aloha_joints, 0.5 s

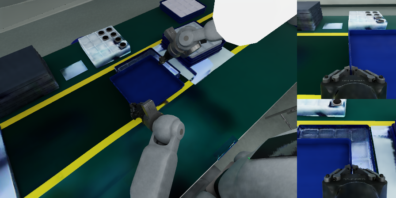R joints 21 53 -85 83 131 -21 41, 648 -201 101, 49 1 -87, 2 -100 0, 6. L joints 53 -61 20 -111 -63 25 -67, 525 83 101, 82 1 -57, 1 -100 0, 6. Camera 185 235 760, 41 -31 -86, -61 -79 0
[0.922, -1.058, 0.355, -1.943, -1.099, 0.435, -1.163, 0.06, 0.372, 0.925, -1.480, 1.447, 2.287, -0.372, 0.724, 0.06]

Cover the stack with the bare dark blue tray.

[0.777, -1.197, 0.387, -1.749, -1.119, 0.458, -1.145, 0.00, 0.362, 0.967, -1.484, 1.208, 2.228, -0.488, 0.552, 0.00]
